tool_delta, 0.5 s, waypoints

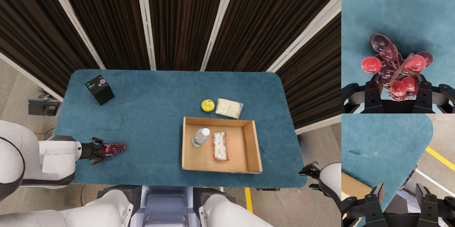R 550 659 -27, 0 100 0, 52 0 -86, 46. L -334 839 109, 54 83 13, -23 0 97, 42. Camera 865, 1 93 36, 100 -1 0

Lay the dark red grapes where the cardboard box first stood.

R500500500500500500499 L477503481501500501491
